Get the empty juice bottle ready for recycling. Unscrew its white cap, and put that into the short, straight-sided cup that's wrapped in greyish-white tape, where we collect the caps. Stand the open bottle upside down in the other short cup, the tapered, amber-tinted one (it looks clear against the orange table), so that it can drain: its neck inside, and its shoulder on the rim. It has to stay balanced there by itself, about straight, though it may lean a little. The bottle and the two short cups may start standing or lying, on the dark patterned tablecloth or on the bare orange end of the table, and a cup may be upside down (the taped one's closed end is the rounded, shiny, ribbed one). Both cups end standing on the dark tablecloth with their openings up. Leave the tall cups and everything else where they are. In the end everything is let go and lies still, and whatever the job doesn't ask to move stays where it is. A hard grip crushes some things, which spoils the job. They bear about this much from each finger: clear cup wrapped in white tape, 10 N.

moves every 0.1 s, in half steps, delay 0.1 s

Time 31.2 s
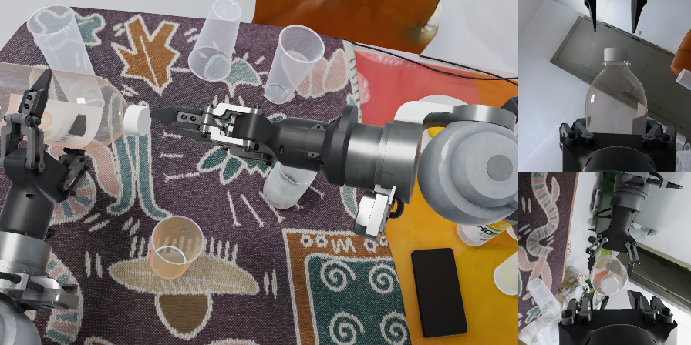C557 R511634336415544530448420471051e662597280 L486645352515482597548588508081e478640192

R469520507
R476516504
R484512502
R492508500500500500463
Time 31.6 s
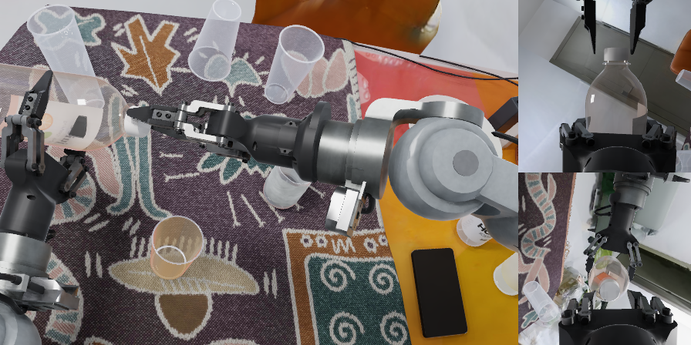C557 R505637337415544530448419471051e657600283 L487645352516483597547588508081e477639192

R498504499500500500463
R499504498500498500473
R499502496500498500483
R499502496500500500483
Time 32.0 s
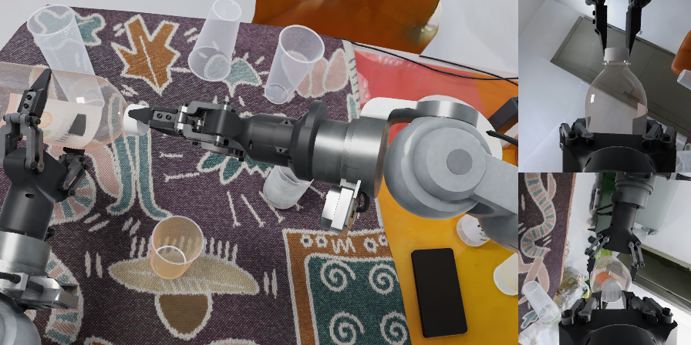C557 R505638338415544530448419471031e656600283 L486645352515482597548588509081e476639192

R499502496500500500483
R499502496539478485490
R499502496579458472490
R501500498592454466490e505438534
